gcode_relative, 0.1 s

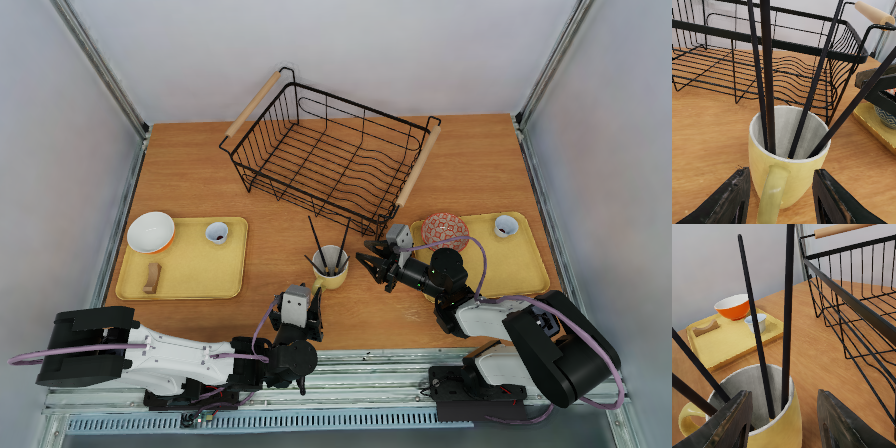R 250 -73 152, 51 85 -9, 83 -52 -21, 35. L 164 44 145, 93 -31 -20, -28 -95 13, 35. Camera -130 -22 951, 49 1 -87, -2 -100 -2

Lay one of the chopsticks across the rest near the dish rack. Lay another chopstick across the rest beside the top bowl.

T1 G91 G1 X0.0 Y0.0 Z0.0 A0.0 B0.0 C0.0 S34.9
T2 G91 G1 X0.0 Y0.0 Z0.0 A0.2 B0.0 C0.0 S34.4
